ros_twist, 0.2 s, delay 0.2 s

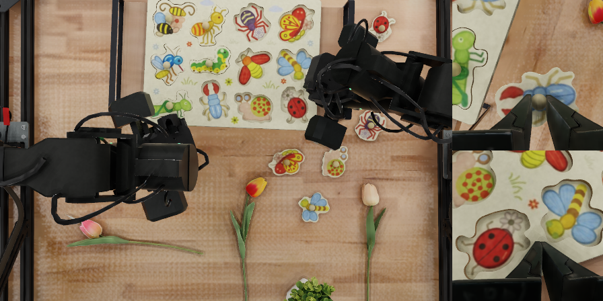R 119 -128 164, 19 52 -83, 94 -34 1, 0. L 9 114 180, 10 -23 -97, -95 -32 -3, 11. Camera 3 5 871, 1 1 -100, 0 -100 -1

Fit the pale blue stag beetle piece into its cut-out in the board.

right_twist: {linear: {x: 0.000, y: 0.000, z: 0.000}, angular: {x: 0.00, y: 0.00, z: 0.00}}
right_gripper: {position: 0.000}
left_twist: {linear: {x: 0.146, y: -0.115, z: 0.000}, angular: {x: -0.03, y: 0.06, z: -0.37}}
left_gripper: {position: 0.000}
